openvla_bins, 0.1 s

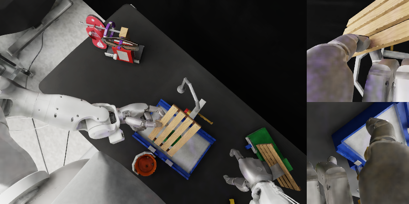R 283 239 827, -20 25 95, -37 88 -31, 69, tips -53 -60 199, -50 -143 198, -19 -80 96, 0 -82 92, 20 -87 81. L 31 71 777, 86 44 -24, 44 -41 80, 4, tips -37 94 189, -36 103 190, -17 78 100, 1 80 93, 21 83 84. Camera 998, 0 -21 -98

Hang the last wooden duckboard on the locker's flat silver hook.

127 128 127 129 125 130 150 129 126 128 129 131 128 128 128 128 128 128 128 128 128 128 131 130 125 130 131 129 0 128 128 128 128 128 128 128 128 128 128 128 128 128 128 128
